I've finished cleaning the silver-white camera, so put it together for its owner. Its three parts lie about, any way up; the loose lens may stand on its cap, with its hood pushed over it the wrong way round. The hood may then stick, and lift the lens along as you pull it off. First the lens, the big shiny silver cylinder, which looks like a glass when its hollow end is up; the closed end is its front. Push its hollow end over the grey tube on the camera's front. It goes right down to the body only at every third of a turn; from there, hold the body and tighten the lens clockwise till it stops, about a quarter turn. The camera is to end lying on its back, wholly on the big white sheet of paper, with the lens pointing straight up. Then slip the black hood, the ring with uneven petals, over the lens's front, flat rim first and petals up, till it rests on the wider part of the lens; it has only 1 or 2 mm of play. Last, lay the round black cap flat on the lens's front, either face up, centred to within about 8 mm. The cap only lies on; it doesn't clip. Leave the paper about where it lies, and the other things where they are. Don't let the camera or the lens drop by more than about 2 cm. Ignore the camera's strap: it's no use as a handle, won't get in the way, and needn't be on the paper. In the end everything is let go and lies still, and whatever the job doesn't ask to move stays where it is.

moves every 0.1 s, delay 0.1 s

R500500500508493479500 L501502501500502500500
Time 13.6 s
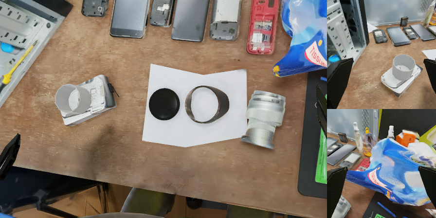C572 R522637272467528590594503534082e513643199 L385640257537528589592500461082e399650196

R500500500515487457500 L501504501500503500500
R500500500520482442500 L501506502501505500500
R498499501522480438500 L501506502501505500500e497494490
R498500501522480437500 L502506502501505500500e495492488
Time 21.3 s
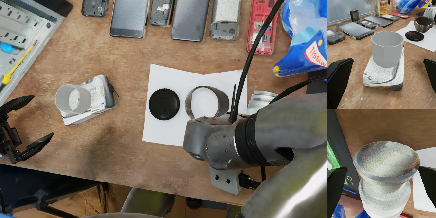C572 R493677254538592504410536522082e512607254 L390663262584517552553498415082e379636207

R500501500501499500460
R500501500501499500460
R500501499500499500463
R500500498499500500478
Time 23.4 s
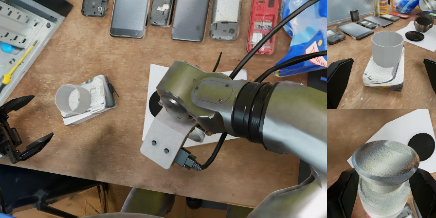C572 R466656258482596480415496553053e515597251 L390663262584517552553498415082e379636207

R464482511494514519490
R463481511494515519490
R463481511494515519490
R463481511494515518490e494514505
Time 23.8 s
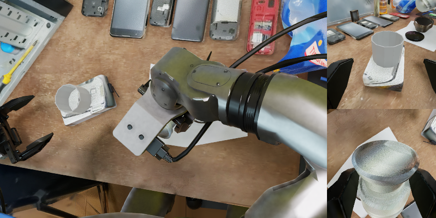C572 R452652260457587476428483568053e513601253 L390663262584517552553498415082e379636207

R463481511493516518490e493516505
R463480512494516518490
R463480513494516517490
R464482512494516517490
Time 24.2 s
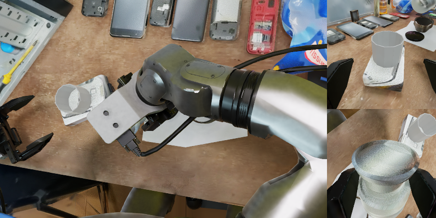C572 R440648261437574476445479580053e510606255 L390663262584517552553498415082e379636207

R465484512493517517490
R467485512493517517490
R467485512493517516490
R468486512494517516490
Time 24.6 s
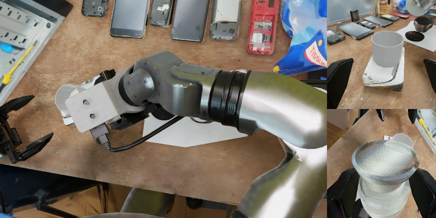C572 R429645263423561482462479590053e507611256 L390663262584517552553498415082e379636207

R469487512494517516490
R470489512494517516490e486526498
R471489512494518516490e484527496
R472490514494518515490
